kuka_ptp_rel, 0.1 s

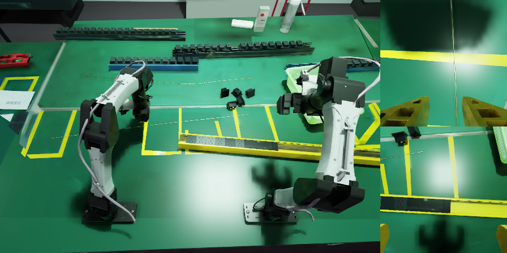R joints -13 77 99 -83 -5 -10, 277 -362 314, 48 -3 -88, -4 -100 1, 94. L joints -15 121 105 -76 -1 -110, 393 211 99, -1 3 -100, 100 9 -1, 27. Camera -187 7 907, 55 -1 -84, 0 -100 1

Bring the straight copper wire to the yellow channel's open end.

L: PTP_REL {A1 -0.35, A2 1.29, A3 -1.42, A4 2.51, A5 -0.03, A6 -0.04}
L: GRIP(26.0)
